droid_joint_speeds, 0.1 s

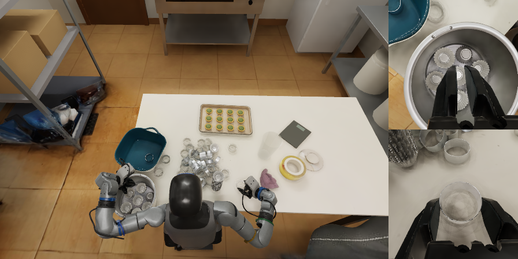R joints 27 -45 -31 -8 26 9 71, 174 -271 29, 57 58 -58, 72 -70 0, 47. L joints 77 86 104 -18 -40 52 -92, 155 268 166, 22 -45 -87, -75 -64 15, 10. Camera -193 -20 1123, 56 -1 -83, -3 -100 -1

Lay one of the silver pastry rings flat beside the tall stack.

[-0.07, 0.06, 0.11, 0.15, -0.09, -0.09, -0.02, 0.56, 0.92, -0.08, 0.37, -0.17, 0.13, -0.52, 0.00, 0.88]
